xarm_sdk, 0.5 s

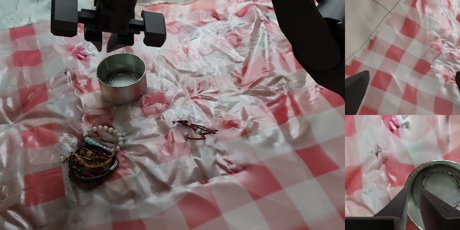R 559 -182 103, 42 10 -90, -44 -85 -30, 11. L 353 309 293, 78 1 -63, 1 -100 0, 86. Camera 125 16 465, 48 -41 -78, -64 -76 0
right.set_servo_cartesian([558.8, -181.6, 102.8, -161.7, -18.5, -33.5])
right.set_gripper_position(108)
left.set_servo_cartesian([352.8, 309.3, 293.3, -179.6, -51.0, 0.2])
left.set_gripper_position(850)

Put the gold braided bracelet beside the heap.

right.set_servo_cartesian([559.8, -181.3, 107.1, -161.4, -19.0, -33.6])
right.set_gripper_position(120)
left.set_servo_cartesian([352.8, 309.3, 293.4, -179.5, -51.1, 0.2])
